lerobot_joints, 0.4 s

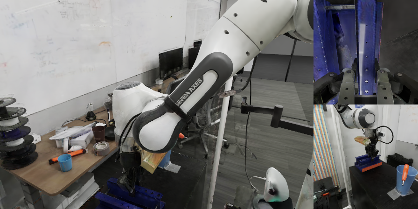R joints -13 6 28 -134 -5 140 13, 490 133 92, -2 0 -100, 8 -100 -1, 27. Camera 192 527 581, 45 -81 -37, -88 -48 0
{"j1.pos": -13.5, "j2.pos": 6.3, "j3.pos": 28.3, "j4.pos": -134.4, "j5.pos": -5.1, "j6.pos": 139.5, "j7.pos": 13.0, "grip.pos": 30}

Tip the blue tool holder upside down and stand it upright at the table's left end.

{"j1.pos": -12.8, "j2.pos": 10.4, "j3.pos": 27.9, "j4.pos": -133.5, "j5.pos": -8.2, "j6.pos": 142.9, "j7.pos": 15.6, "grip.pos": 0}
